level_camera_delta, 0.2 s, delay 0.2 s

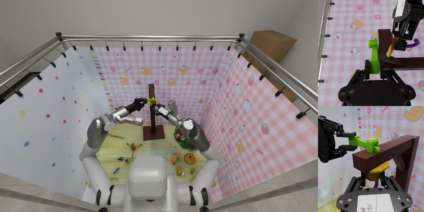R -27 609 580, -78 -12 62, 62 0 78, 26. L -84 554 569, 76 1 65, 0 100 -1, 17. Camera 1173, 1 72 69, 100 -1 0

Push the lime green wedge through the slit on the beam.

R498501499500499500489 L512499501500500500485
